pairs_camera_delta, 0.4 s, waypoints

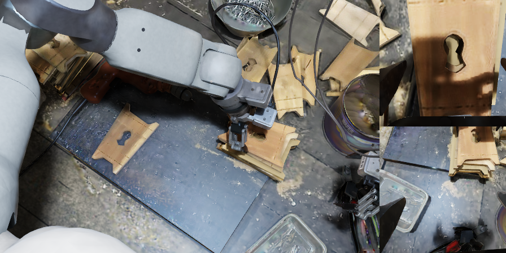R 305 109 956, -51 9 86, 33 -90 29, 100. L 154 16 1134, 35 41 84, -36 89 -28, 100. Camera 1186, 0 -30 -95

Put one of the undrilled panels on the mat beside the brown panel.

R: position x=+0 y=+0 z=+0 grip=+1 | L: position x=+0 y=+3 z=+8 rotation rx=-0.1 ry=+0.1 rz=+0.0 grip=+1
